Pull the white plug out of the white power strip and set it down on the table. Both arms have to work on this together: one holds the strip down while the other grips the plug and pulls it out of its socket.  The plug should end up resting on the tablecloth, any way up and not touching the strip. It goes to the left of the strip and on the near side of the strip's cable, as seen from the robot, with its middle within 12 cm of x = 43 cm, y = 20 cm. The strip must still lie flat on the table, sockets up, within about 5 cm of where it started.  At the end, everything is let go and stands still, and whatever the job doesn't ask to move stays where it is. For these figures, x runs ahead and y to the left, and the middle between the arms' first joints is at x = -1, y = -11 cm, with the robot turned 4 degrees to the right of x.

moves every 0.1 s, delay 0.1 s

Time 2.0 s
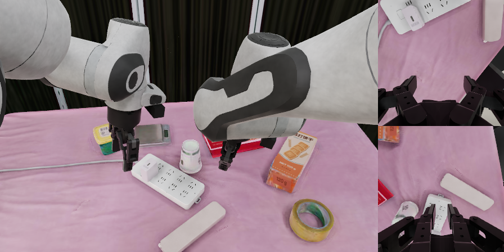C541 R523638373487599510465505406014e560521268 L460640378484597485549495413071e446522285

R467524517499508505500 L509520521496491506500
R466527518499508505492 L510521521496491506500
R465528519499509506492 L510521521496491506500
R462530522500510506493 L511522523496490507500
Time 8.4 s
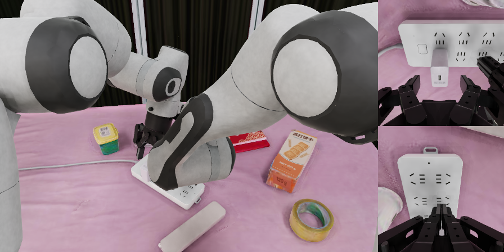C541 R490676391476595518439500421001e547537315 L472668400474591466579500439064e450545328

R500502502 L501516503
R500501502 L502511503
R500502501 L502510503
R499504501 L502510503
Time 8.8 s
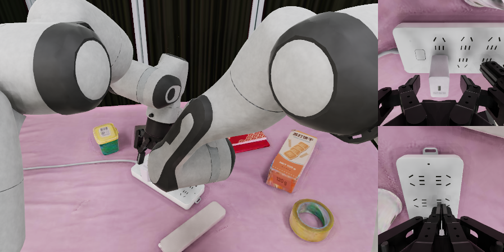C541 R490677391476595518439500421001e547538315 L472673400474591466579500439064e450547330

R500504500 L501508504
R500505500 L501506503
R500505501 L501504503
R500505501 L501503504
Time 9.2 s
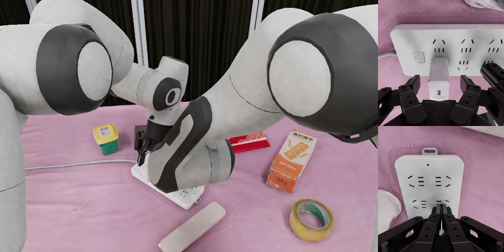C541 R490678391476595518439500421001e547538316 L472674400474591466579500439064e450548331

R500505501 L501502504
R500505501 L501502504
R500504501 L502503503
R500504501 L502503503
R500504501 L502503503
R500504501 L501503503
R500504501 L501503503
R500504501 L501502502
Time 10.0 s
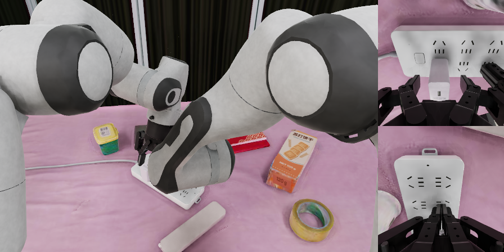C541 R490678391476595519439500421001e547538316 L472675401475591467579500439064e450548331

R500504501 L501502501
R500504501 L501502501
R500504501 L501502501
R500504501 L500502501
R500504501
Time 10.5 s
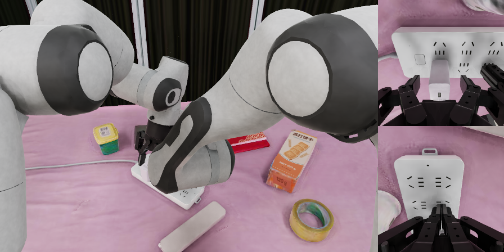C541 R490678391476595519439500421001e547538316 L472675401475591467579500439064e450548331

R500504501
R500504501
R500504501
R500504501 L500500499500500500460
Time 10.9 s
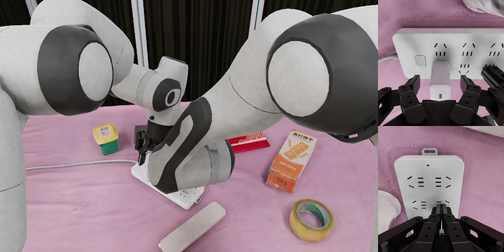C541 R490678391476595519439500421001e547538316 L472675402475591468579500439064e450548331

R500504501 L500500498500500500460
R500504501 L500500498500500500460
R500504501 L500500498500500500460
R500504501 L499500498500500500469
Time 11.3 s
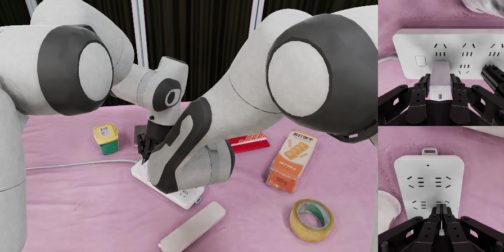C541 R490678391476595519439500421001e547538316 L472675402475591468579500439029e450548331

R500504501 L499500499500500500473
R500504501 L499500499500500500473
R500504501 L499500499500500500473
R500504501
R500504501
R500504501
R500504501
R500504501 L499496499
R500504501 L499493499
R500504501 L499488498
R500504501 L499484498
R500504501 L499477498
R500504500 L499471498
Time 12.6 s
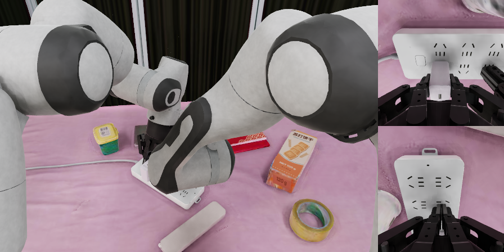C541 R490678391476595519439500421001e547538316 L472675402475591468579500439027e450548331

R500505500 L499464498
R500505499 L499458497
R501506498 L500461496
R501505498 L501467495
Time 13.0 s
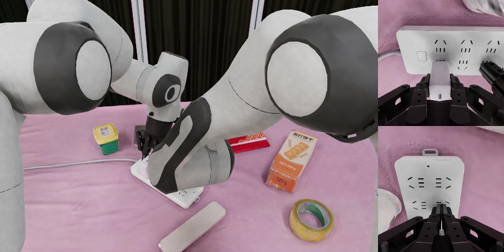C541 R490678391475595519439500421001e546539316 L472670403474592469579502439027e450547329

R501504498 L502479494
R501504498 L503489492497500498490
R501504498 L503494491496500498490
R501504498 L503494491496500498490
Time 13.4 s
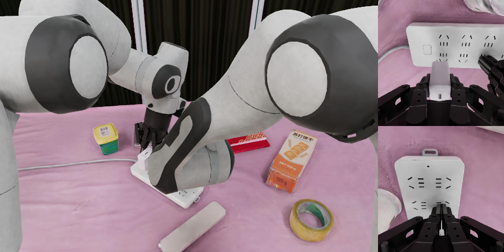C541 R490678391475595519439500421001e546539316 L471665403473592470579503439027e450544327

R501504498 L503494491496500498490
R501504498 L504494491497500498490
R501504498 L504494492497500498490
R501504498 L504494492497500498490
R501504498 L504494492497500498490
R501504498 L504494492497500498490
R501504498 L504494492497500498490
R501504498 L504494492497500498490
R501504498 L504494494497500497490
R501504498 L503495496
R501504498 L502496497
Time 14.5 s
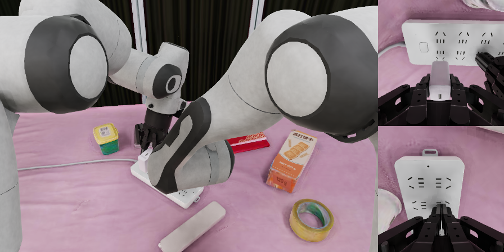C541 R490678391475595519439500421001e546539316 L472665402474591468579502439027e450544327

R501504498 L501496498
R501504498 L501496498
R501504498 L501496498
R501504498 L501496498
R501504498 L501496498
R501504498 L500497499
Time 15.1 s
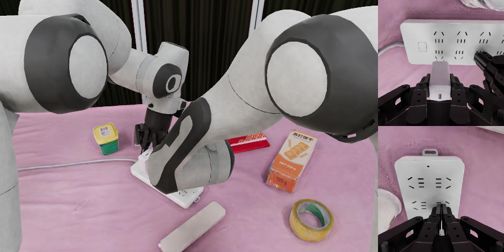C541 R490678391475595519439500421001e546539316 L472664401474591468579501439027e450544327

R501504498 L500498499
R501504498 L499499500
R501504498
R501504498
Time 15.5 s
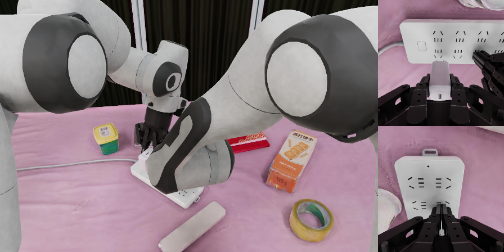C541 R490678391475595519439500421001e546539316 L472664401475591468579500439027e450543326

R501504498
R501500498 L489500495501500499490
R501495498 L479500490
R502487497 L467499484504500497490
R503479496 L460499481508500494490
R503478496 L468498484507500495490
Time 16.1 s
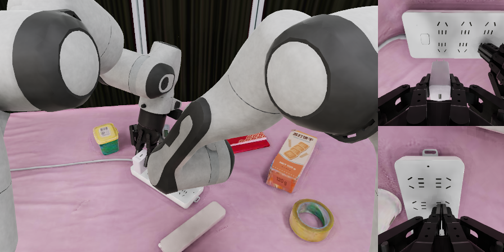C541 R489678391475595519439500421001e546538316 L465664399477592469579499439027e447540323

R506470494 L466497481508500495490
R508462492 L466496480509500494490
R510459491 L468498481509500494490
R513454487 L463498479510500494490
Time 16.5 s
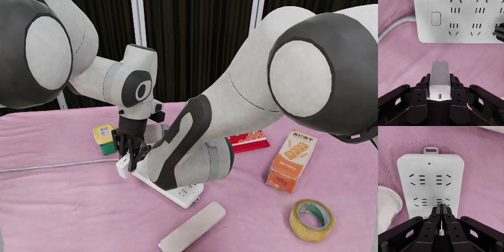C541 R489676392476595519439500421001e547537315 L456663394482595474580499439027e443534315

R517453482 L460498478510501494490
R519453477 L459498478510501493490
R523454473499501500531 L458499477510501493490
R525455470500501500531 L458501478511500493490
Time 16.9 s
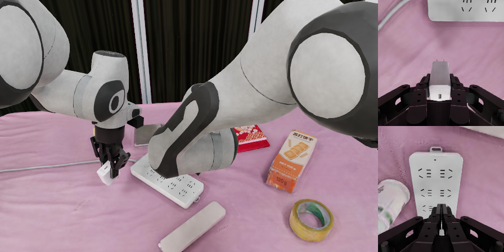C541 R491667392475595519440500420002e550533309 L444663388488598482579499439027e440529306

R525458470500501500529 L461502479511500493490
R526460469500501499540 L463509479511500493490
R527461468500501499530 L464514480510501493490
R524467470500500499525 L473514485508501495490
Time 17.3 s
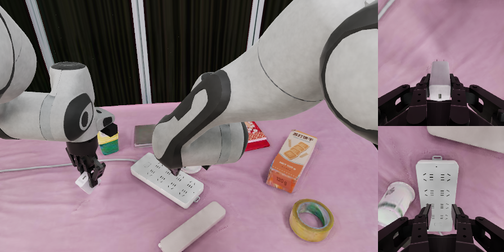C541 R497658388476595519439500421043e553527299 L431665380496600493580498440027e438525298

R523470471500500500531 L478519489507501497490
R521473472500500500519 L485521493506501498490
R519476474499501500516 L490520497505501498490
R517478476500501500515 L493522499504501498490
